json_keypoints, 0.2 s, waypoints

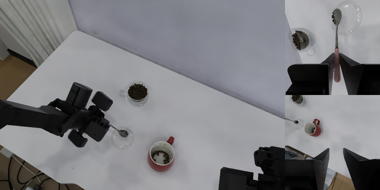R 348 -167 281, 24 27 -93, 36 -92 -17, 29. L 380 281 87, 50 -13 -86, -84 18 -52, 8. Camera 162 -6 823, 44 25 -86, 49 -87 0
{"right": {"points": [320.1, -199.0, 392.8, 339.5, -144.5, 284.9, 357.2, -189.4, 276.5]}, "left": {"points": [320.4, 297.4, 189.8, 368.9, 283.9, 80.0, 392.0, 278.9, 94.2]}}

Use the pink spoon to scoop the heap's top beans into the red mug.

{"right": {"points": [320.1, -198.9, 392.9, 339.5, -144.6, 284.9, 357.2, -189.3, 276.6]}, "left": {"points": [360.5, 294.7, 221.0, 412.3, 286.2, 112.6, 428.9, 281.5, 122.7]}}
